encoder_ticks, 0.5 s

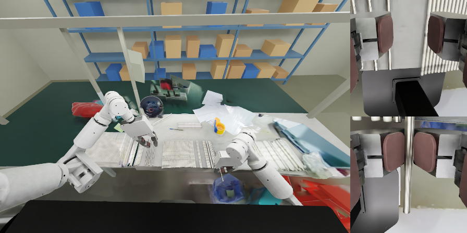R joints 113 -88 51 98 17 -114 -138, 363 -303 -2, 0 0 -100, -1 -100 0, 16. L joints -120 -89 129 -100 -33 109 -55, 504 180 119, 1 -26 -97, 4 -96 26, 47. Torso joints 362. Base. Camera 63 -2 886, 69 2 -73, 2 -100 -1
3332,1041,2633,3164,2241,749,474,16,685,1037,3510,912,1674,3290,1423,47,362,0,0,2048

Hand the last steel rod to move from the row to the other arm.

3330,1041,2632,3158,2240,758,473,16,685,1037,3510,912,1674,3290,1423,46,362,0,0,2048
